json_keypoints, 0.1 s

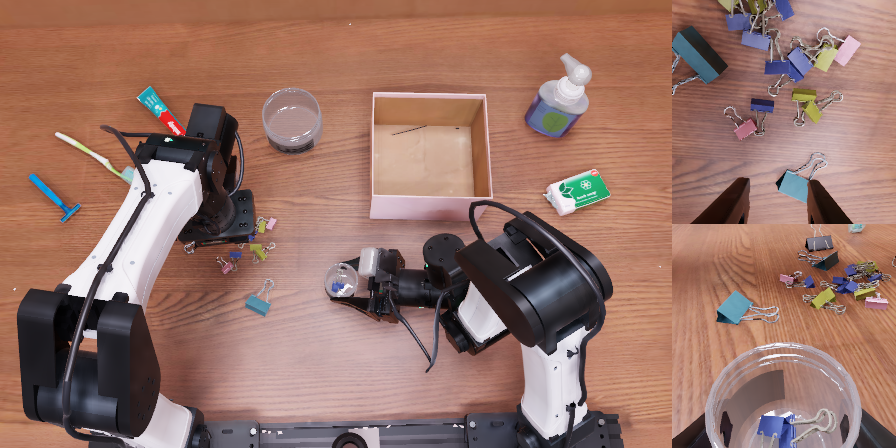R 235 21 31, 17 94 -30, 98 -18 -1, 50. L 293 187 102, -3 -6 -100, 7 -100 6, 28. Camera 25 32 908, 33 0 -94, -3 -100 -1
{"right": {"points": [214.9, -91.7, 66.8, 200.3, 27.2, 31.0, 269.4, 14.7, 30.1]}, "left": {"points": [296.7, 194.4, 221.6, 294.6, 163.3, 103.3, 291.1, 210.9, 100.5]}}

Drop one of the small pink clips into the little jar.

{"right": {"points": [214.8, -91.8, 66.8, 203.0, 26.6, 31.0, 266.5, 15.2, 30.1]}, "left": {"points": [299.1, 197.8, 190.9, 295.9, 174.5, 70.8, 298.4, 222.0, 70.9]}}
